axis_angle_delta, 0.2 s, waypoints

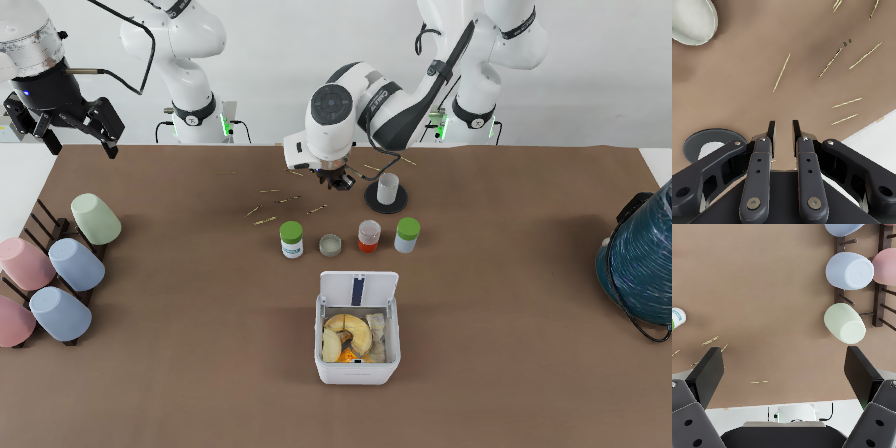R 541 -407 372, 1 0 -100, -9 -100 0, 88. L 352 -22 96, -35 -1 -94, -56 -80 22, 21. Camera 1058 -30 889, -59 3 -81, 1 100 2

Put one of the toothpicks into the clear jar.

left position: 1.7 -3.4 -2.6; rotation: -0.12 -0.63 -0.76 23.5; gripper: 2.0
